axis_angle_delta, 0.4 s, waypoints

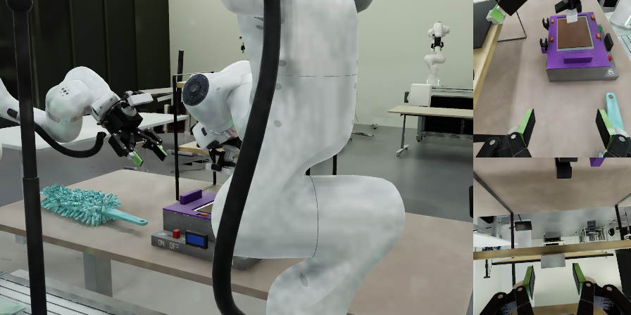R 541 -59 190, 87 3 -50, -2 100 1, 60. L 415 179 148, -5 -78 -62, -100 7 0, 86. Camera -639 -652 458, 85 47 -22, 49 -87 0

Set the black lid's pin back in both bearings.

right position: 1.0 0.1 -0.9; rotation: 0.63 -0.26 0.73 0.1; gripper: 6.0
left position: 0.0 0.0 0.0; rotation: -0.94 0.34 0.00 0.1; gripper: 8.6
